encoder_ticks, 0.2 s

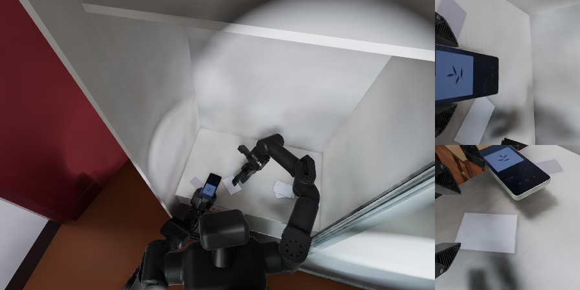R joints -85 -35 93 -64 -104 77 17, 442 -129 69, -24 47 -85, 39 -75 -53, 67. L joints 14 28 -26 -130 19 35 11, 411 47 52, 79 -43 -43, -47 -88 0, 78. Camera -87 10 1345, 53 -3 -85, -8 -100 -2
1080,1654,3106,1319,869,2928,2237,67,2211,2367,1748,571,2269,2449,2168,78

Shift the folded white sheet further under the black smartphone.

1068,1652,3134,1280,711,2902,2003,81,2243,2375,1775,559,2273,2429,2179,38
